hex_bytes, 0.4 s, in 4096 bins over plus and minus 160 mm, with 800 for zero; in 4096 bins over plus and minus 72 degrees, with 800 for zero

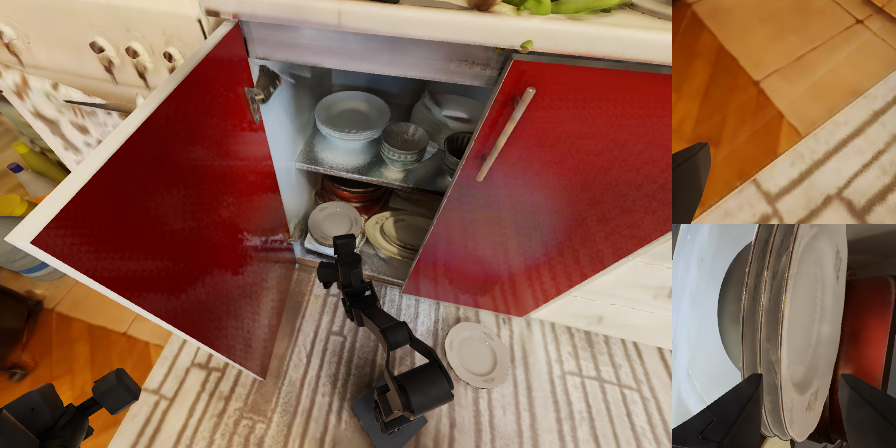R 18 729 436, -16 36 92, -6 -93 35, 30. L -445 572 42, -45 65 61, 80 0 60, 86. Camera 856, 0 81 58, 100 0 0

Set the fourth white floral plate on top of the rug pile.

7FE81F8AA7F87FE803A80800800800800800800000
